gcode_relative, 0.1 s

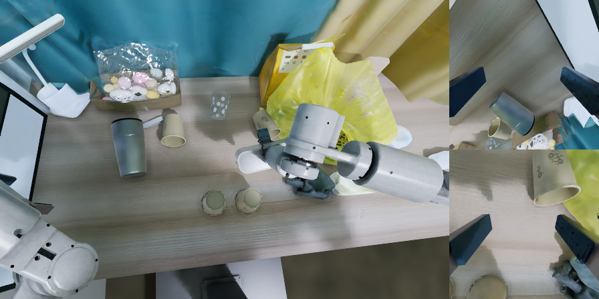R 512 -107 77, 41 -8 -91, 11 -98 14, 79. L 412 429 178, 2 1 -100, 64 77 2, 94. Camera 312 75 704, 30 -12 -94, -10 -99 10

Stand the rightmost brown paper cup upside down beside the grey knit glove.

T1 G91 G1 X14.5 Y-9.6 Z7.3 A-3.6 B0.4 C2.7 S78.4
